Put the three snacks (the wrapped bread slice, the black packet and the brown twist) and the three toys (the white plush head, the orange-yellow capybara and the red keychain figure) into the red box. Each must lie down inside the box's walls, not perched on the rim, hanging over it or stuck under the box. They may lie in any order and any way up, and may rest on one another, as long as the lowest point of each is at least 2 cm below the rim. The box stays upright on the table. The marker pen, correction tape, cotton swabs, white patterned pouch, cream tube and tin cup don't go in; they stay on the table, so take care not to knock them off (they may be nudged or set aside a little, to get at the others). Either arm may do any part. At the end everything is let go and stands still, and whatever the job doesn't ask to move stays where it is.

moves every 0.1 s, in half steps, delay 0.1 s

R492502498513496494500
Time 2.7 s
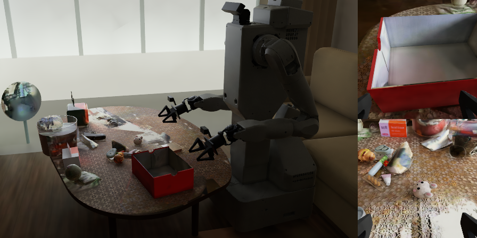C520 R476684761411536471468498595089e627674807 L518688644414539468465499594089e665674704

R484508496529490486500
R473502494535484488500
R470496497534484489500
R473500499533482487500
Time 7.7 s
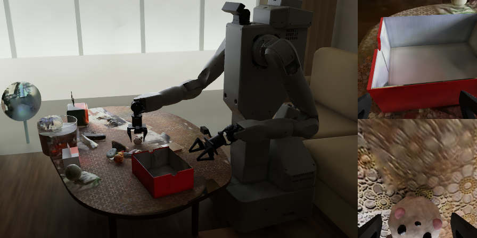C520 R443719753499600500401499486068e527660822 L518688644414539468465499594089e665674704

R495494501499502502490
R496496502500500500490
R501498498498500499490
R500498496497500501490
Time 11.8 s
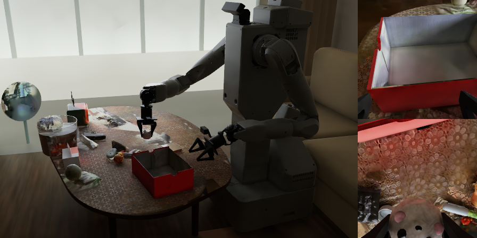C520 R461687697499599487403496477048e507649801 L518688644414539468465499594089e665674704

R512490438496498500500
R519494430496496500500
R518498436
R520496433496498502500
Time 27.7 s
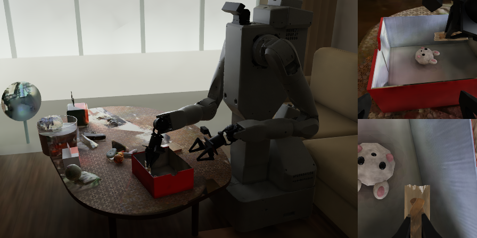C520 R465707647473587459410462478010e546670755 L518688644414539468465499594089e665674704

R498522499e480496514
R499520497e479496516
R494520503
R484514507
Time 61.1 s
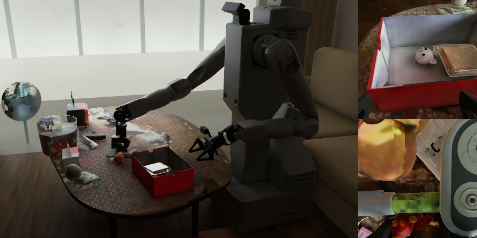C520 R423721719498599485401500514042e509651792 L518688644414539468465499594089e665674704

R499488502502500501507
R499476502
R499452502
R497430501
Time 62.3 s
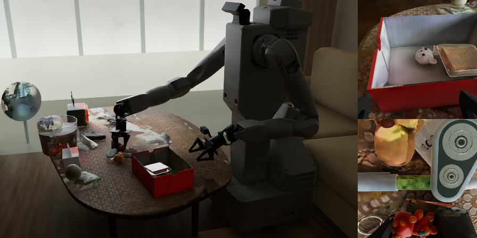C520 R423713719497599487401499514041e508650795 L518688644414539468465499594089e665674704

hold
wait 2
R504462493497496498500
R510428483495492497500
R517416466494488499500
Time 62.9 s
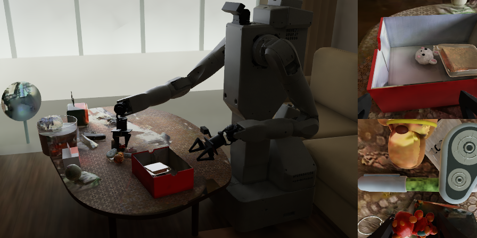C520 R426710718500599485401502512041e507649796 L518688644414539468465499594089e665674704

R517416454494490503500
R527440444495490501500
R538464441496490500500e501504478
R533478450497492498500e505508475
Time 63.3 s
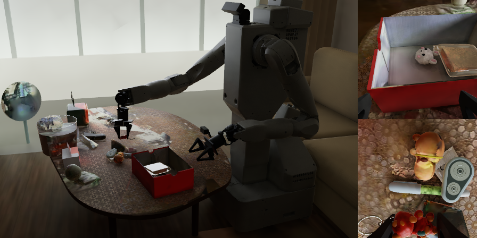C520 R429694709500598481400501505041e505646797 L518688644414539468465499594089e665674704

R538488446495490497500
R537486443495490497500
R534488448496492500500
R536490445496492500500
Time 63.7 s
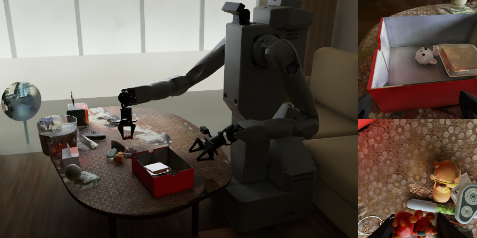C520 R436691699503597478400503499041e506647792 L518688644414539468465499594089e665674704

R540492438497490498500
R535492446497490498500
R537494443494490499500
R536494440494490499500
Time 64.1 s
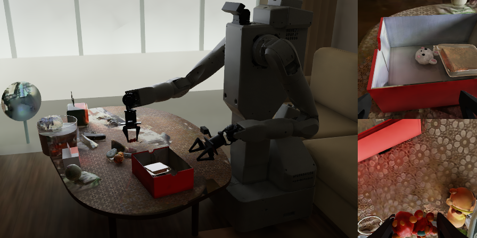C520 R444690689506597476400505493041e507649787 L518688644414539468465499594089e665674704

R533496445496492500500
R535496442494492499500
R541500436494490499500
R536502445494490499500
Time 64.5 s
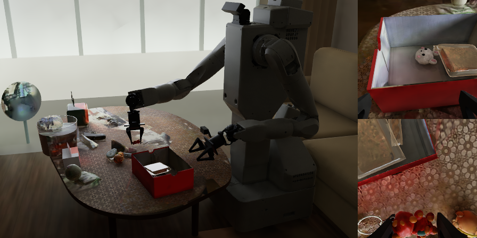C520 R450688679508596472401504487041e508649781 L518688644414539468465499594089e665674704

R539502444494490499500
R541502440494490499500
R537504447497492498500
R542506443497490498500
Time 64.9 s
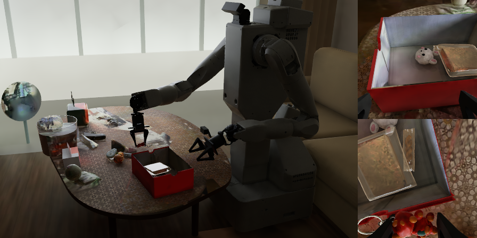C520 R456688668510595469402504481041e510650774 L518688644414539468465499594089e665674704

R543504437494490499500
R536500445494492499500
R539500444495490497500
R541504440494490499500e526508450
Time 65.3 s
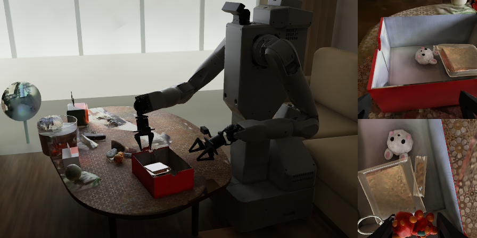C520 R464688657513593466403504475041e513651767 L518688644414539468465499594089e665674704

R534504448496492500500e526510455
R544504440494492499500
R543504437494490499500
R537504447494492499500
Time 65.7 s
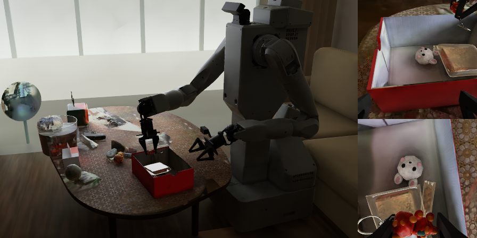C520 R470688646515592464405503469041e517652759 L518688644414539468465499594089e665674704

R540508447494492499500
R543514441494490499500
R535518451496492500500
R540526449494492499500
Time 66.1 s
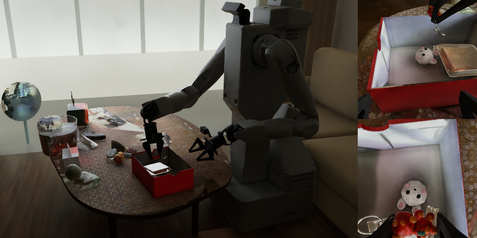C520 R476690636517590461407502464041e520652751 L518688644414539468465499594089e665674704

R539536448494492499500
R532536461497492498500
R528546467497492498500
R521558471496494500500
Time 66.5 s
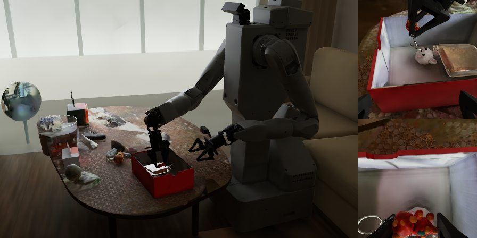C520 R483696627519589459409500459041e525652745 L518688644414539468465499594089e665674704

R515552481497496498500e504496489
R517552491e500496496
R504550498499496502500
R489542499498498503500
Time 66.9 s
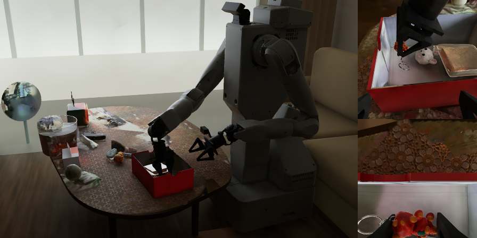C520 R488707623522588457411501455041e527652742 L518688644414539468465499594089e665674704

R496528500
R501524498
R503522495
R505522496e491492500
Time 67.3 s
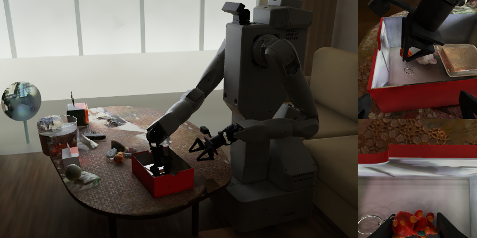C520 R485713624521588457411499455041e528652741 L518688644414539468465499594089e665674704

R501520498e487492502
R496514502
R486512504
R493512501
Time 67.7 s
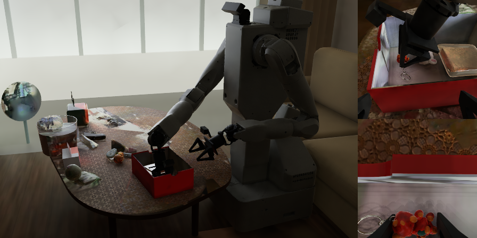C520 R487716623522588457411500454041e527651740 L518688644414539468465499594089e665674704

R497514501
R498508499498500499518
R499504497498500499518e489492503
R499500497500500500512e489492503
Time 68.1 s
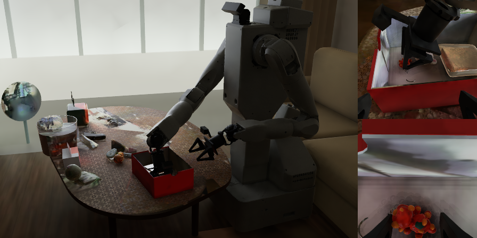C520 R486719624522588457411500454047e527651740 L518688644414539468465499594089e665674704

R495498501
R490498501
R495500501
hold
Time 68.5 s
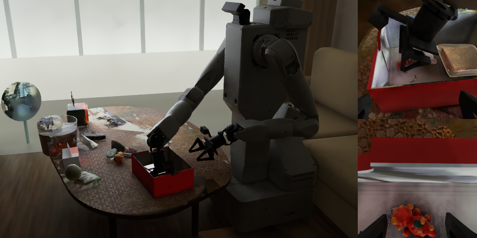C520 R487718623522587456411500454058e526650740 L518688644414539468465499594089e665674704

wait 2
R500476500
R499454502
R493426505502500501500
R488414509505502503500
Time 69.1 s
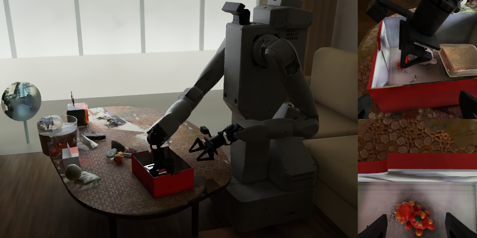C520 R487713623522587457411500455058e524650742 L518688644414539468465499594089e665674704

R469412526506502506500
R455418543508502507500
R445444556509502505500e444474549
R441464559509504505500e451476546
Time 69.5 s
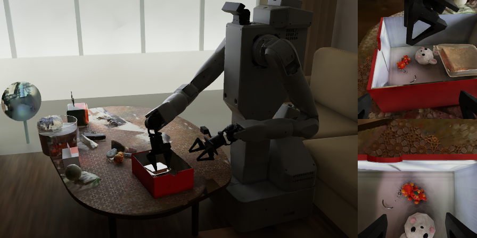C520 R482696629520590461411501455058e517647748 L518688644414539468465499594089e665674704

R451476553509504505500
R453478549509502505500
R453482554509502505500
R458488550509502505500
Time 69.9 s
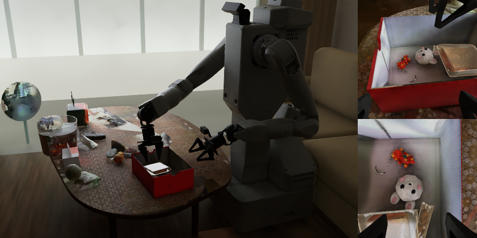C520 R472692639517593466409501458058e509643755 L518688644414539468465499594089e665674704

R453488549509502505500
R448490555509504505500
R453494554509504505500
R453496554510502503500
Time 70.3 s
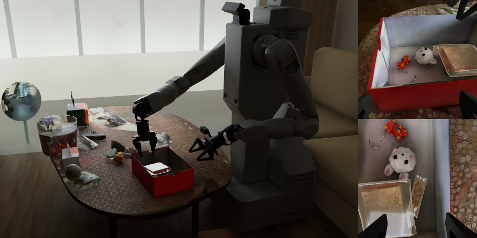C520 R464690649514595471409501459058e505640761 L518688644414539468465499594089e665674704

R452498556510502503500
R453496549509502505500
R451498553509502505520
R449502556509502505520e489492524
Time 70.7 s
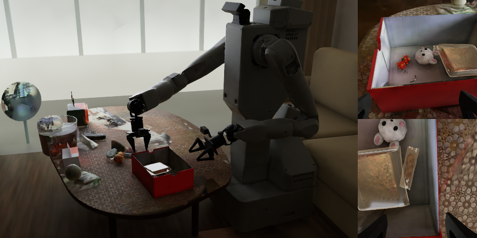C520 R455689658511597477408501461063e501637766 L518688644414539468465499594089e665674704

R454502552509504505511e490494522
R454504552508504502500
R454502557510502503500
R452500551509502505500
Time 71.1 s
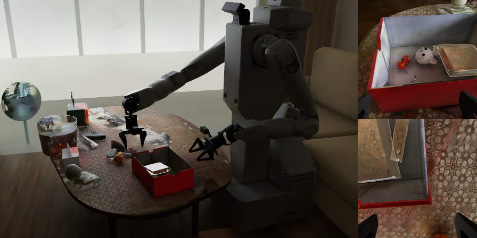C520 R447689668509598482407501462077e499635770 L518688644414539468465499594089e665674704

R451498553509502505500
R451502557509502505500
R457502551509502505500
R453506554509504505500
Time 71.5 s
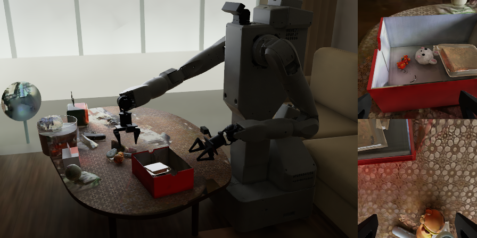C520 R439689677506599487407501463077e496633773 L518688644414539468465499594089e665674704

R452508556510504503500
R460508546508502502500
R464516544507502504500
R469520538507502504500
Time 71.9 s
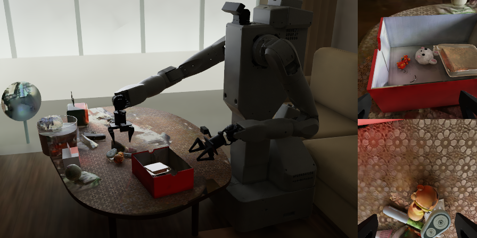C520 R429691688503600493406500466077e494630776 L518688644414539468465499594089e665674704

R474524534508502502500e493488505
R477520528507500504500e494488503
R484514516
R489514507
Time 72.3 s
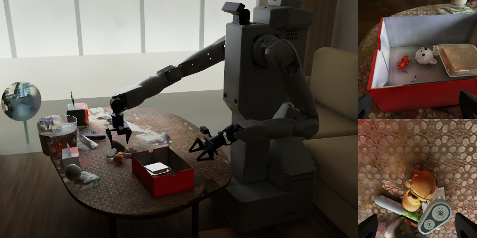C520 R425696694501600498406500467077e494629777 L518688644414539468465499594089e665674704

R495518504502502501500
R499518502
R501516498
R503518499
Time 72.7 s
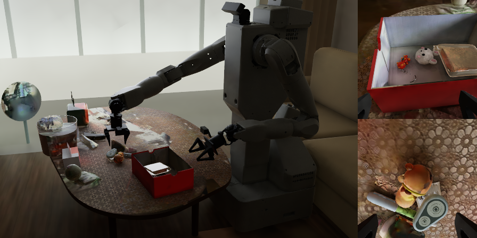C520 R423697695499600499405499468077e494629777 L518688644414539468465499594089e665674704

R503522502
R503518502
R503512499
R504504498
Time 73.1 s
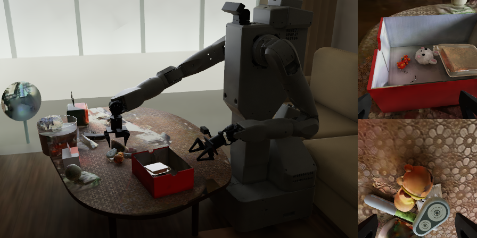C520 R422700696499600499405499468077e494630776 L518688644414539468465499594089e665674704

R504502498
R503502499
R503504499
R503504499
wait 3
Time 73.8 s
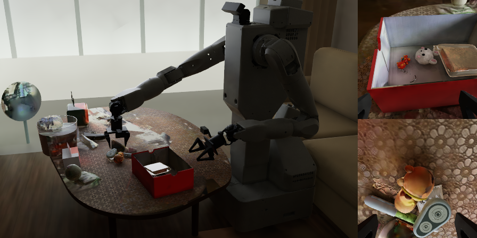C520 R423700696500600499405499468077e495631775 L518688644414539468465499594089e665674704

hold
R501526494502506501500
R500552491502514501500
R508566491501512498500
R513566494500506496500
R508554498
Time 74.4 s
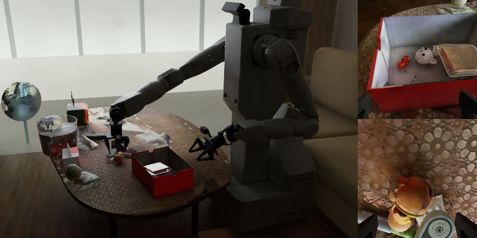C520 R422707694498600499404498474077e497633771 L518688644414539468465499594089e665674704

R504542498
R502528497
R502520497
R502508497500500500495
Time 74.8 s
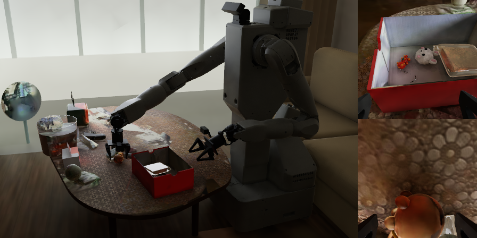C520 R423717695499600500403499474077e500635766 L518688644414539468465499594089e665674704

R501500498500500500495
R500498500500500500490
R499500502500500500490
R499500502500500500490
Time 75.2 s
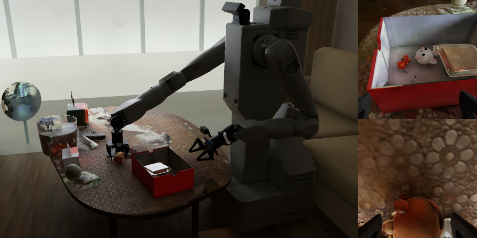C520 R423718694499600500403499474066e500635765 L518688644414539468465499594089e665674704

R499500502500500500490
R499500502500500500490
R500498500500500500490
R500498500500500500490
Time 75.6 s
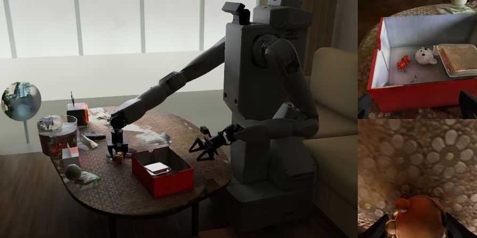C520 R423718694499600500403499474055e500635765 L518688644414539468465499594089e665674704

R499500497500500500495
R499500497500500500495
R500486500500500500495
R500472500500500500505
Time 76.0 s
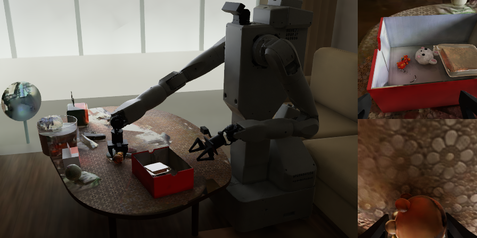C520 R423718694499600500403499474055e500635766 L518688644414539468465499594089e665674704

R500450500
R493438505
R487454506
R488478505
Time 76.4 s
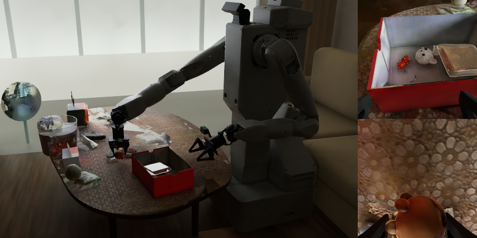C520 R424710693500600499404500474055e498634770 L518688644414539468465499594089e665674704

R495496504
R501504503
R501504503
R501502503
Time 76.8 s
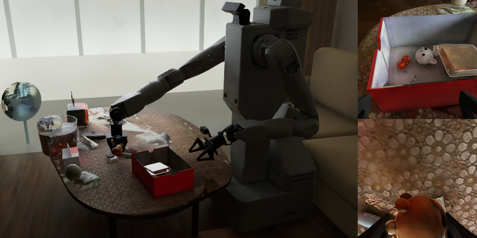C520 R422707694499600499403499474055e497633771 L518688644414539468465499594089e665674704

hold
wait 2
R507464495498498496500
R513426489497496494500
R527414474494494494500
